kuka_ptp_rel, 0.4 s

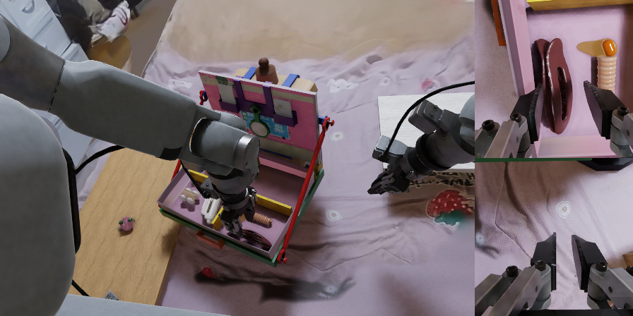R joints -108 -37 45 95 74 -6 -41, 480 -249 186, 17 48 -86, 94 -35 0, 17. L joints 116 86 -71 -105 108 -36 -33, 385 22 155, 2 5 -100, 94 -34 0, 37. Camera 1 -193 860, 61 29 -74, 19 -96 -22

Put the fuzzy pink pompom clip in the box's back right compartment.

R: GRIP(17.6)
L: PTP_REL {A1 -7.85, A2 -4.36, A3 -0.25, A4 -2.12, A5 0.70, A6 1.48, A7 -7.23}
L: GRIP(37.4)
